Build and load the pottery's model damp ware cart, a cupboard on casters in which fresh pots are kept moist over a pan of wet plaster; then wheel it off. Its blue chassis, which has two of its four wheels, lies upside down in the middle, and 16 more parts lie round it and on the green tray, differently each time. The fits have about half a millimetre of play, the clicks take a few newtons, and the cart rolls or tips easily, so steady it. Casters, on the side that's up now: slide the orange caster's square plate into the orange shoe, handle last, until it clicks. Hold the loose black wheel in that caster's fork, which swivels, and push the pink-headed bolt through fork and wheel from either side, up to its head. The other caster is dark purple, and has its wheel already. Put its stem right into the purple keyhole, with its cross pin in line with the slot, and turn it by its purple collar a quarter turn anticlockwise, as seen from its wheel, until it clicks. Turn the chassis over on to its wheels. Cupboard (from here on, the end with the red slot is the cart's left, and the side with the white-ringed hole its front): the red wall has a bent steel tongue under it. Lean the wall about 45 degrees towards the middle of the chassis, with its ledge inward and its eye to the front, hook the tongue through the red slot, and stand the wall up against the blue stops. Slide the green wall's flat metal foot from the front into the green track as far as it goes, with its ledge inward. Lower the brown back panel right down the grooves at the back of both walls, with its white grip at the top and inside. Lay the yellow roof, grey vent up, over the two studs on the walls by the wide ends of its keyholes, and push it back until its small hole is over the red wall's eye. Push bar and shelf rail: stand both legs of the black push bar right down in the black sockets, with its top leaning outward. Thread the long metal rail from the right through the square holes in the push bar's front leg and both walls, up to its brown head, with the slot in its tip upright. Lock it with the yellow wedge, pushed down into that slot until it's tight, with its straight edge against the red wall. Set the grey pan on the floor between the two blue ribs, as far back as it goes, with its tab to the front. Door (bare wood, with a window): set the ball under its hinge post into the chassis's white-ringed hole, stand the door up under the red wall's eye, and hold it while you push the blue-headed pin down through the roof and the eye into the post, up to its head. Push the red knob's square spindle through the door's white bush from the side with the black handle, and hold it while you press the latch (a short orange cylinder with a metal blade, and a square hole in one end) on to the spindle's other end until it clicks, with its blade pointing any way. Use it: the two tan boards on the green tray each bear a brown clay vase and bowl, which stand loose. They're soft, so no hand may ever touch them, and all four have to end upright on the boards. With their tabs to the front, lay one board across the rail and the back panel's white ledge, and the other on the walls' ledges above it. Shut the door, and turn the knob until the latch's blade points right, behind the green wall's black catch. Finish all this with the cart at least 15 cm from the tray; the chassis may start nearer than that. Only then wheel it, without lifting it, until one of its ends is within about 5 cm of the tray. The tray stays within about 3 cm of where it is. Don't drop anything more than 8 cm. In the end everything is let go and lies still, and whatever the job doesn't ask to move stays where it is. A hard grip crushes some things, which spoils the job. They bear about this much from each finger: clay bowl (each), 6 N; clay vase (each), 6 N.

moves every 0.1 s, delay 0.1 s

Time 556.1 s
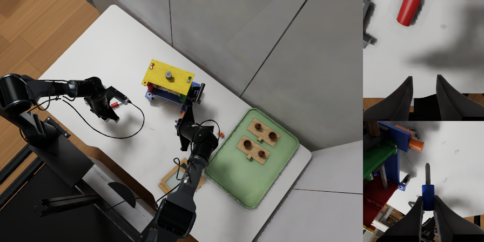C578 R496757303460582540485538409014 L417782314486597479580498440031

R522489488498521516490 L483505498504527503500
R522489488499521516490 L484504499503527503500
R522488487499521516490 L485503500503527503500
R522487487500521516490 L487503502503527503500
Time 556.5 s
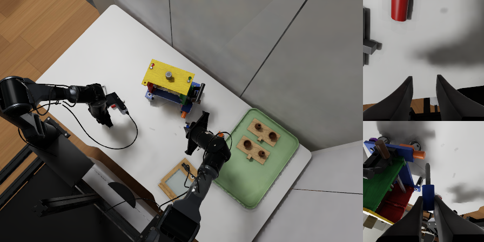C578 R505753299459576550458533416014 L412783313478597487560503420031

R522487487500521516490 L487503502503527503500
R522487487501521516490 L487502502503527503500
R522487486501520517490 L488502503503527503500
R523486486502520517490 L489502504503527504500
